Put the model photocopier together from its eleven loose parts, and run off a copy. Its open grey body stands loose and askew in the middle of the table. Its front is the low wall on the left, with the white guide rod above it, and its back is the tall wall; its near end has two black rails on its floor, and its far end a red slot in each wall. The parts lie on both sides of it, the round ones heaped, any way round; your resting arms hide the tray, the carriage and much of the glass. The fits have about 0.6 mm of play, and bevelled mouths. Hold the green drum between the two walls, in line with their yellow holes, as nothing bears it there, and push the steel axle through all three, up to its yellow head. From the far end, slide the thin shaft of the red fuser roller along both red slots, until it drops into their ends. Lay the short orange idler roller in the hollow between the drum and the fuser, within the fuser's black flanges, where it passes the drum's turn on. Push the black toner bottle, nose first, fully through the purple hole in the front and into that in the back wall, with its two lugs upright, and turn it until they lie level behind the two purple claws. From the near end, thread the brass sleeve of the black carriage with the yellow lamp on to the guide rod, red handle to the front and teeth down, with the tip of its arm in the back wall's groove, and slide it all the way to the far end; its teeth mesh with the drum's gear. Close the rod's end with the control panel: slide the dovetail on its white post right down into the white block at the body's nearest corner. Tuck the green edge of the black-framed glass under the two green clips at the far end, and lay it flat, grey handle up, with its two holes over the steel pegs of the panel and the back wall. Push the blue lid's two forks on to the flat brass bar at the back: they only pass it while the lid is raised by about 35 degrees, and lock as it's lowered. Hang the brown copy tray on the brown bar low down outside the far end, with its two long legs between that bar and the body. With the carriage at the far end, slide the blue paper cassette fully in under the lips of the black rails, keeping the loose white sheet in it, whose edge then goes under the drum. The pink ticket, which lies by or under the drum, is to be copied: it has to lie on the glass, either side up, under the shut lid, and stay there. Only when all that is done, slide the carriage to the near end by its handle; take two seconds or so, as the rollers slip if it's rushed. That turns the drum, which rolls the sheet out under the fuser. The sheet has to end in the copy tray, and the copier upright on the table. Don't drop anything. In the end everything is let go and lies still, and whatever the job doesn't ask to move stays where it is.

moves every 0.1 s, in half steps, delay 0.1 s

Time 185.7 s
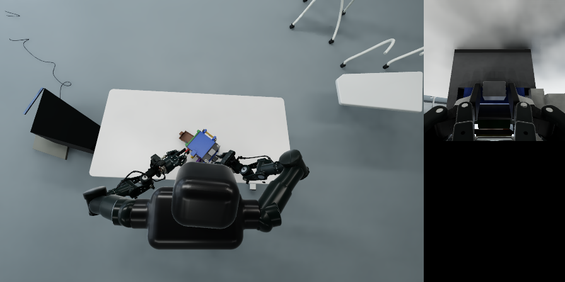C572 R507805325445570544437500422036e588713295 L469792333568532566573466441028e382736261

R513486489 L504498496506510502500
R524472480 L504500496512518505500
R537464485 L498502500517522507500
R543462490 L500502500519528506500
R546466502 L498502502515522507500
R543472509 L498502504510514505500
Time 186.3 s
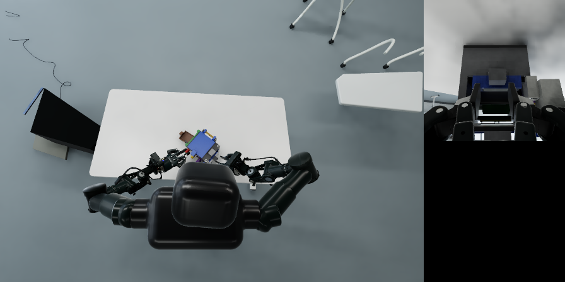C572 R514797322444570544438499422036e594707291 L470791333578528556562477425028e382735264

R539478513 L500500500506510503500
R523488506 L502502500504506502500e503506494
R519490506 L502502498504506502500e505508492
R516488503
R518488505 L500502498502504500500
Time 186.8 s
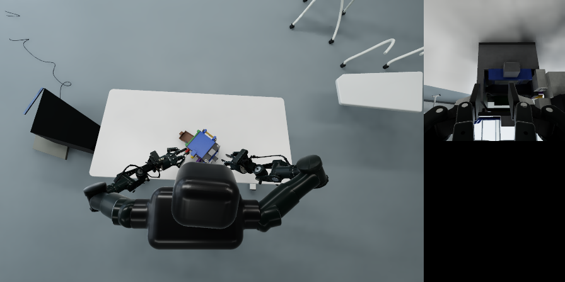C572 R521793324444570544437500422036e599700286 L470791333581527552557483420028e382735265

R516492503 L502502498502506500500
R514492503 L502500500502504502500
R514492505 L502498500504504502500
R512492503
R512494503 L500500500502504500500
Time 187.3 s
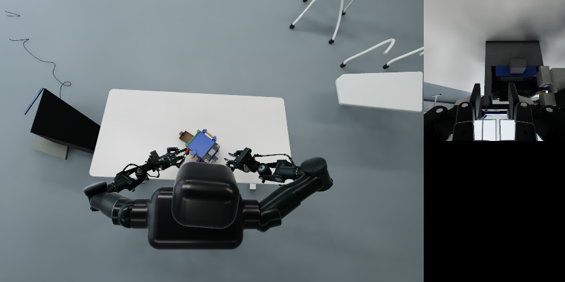C572 R525791325444570544437500422036e601697283 L470792333583526550555485418028e383736266

R506498502 L502500498510516503500
L502502498519528506500e512506521
L502502500519528506500e514504525
L500500504516522505500
L502500502510512503500
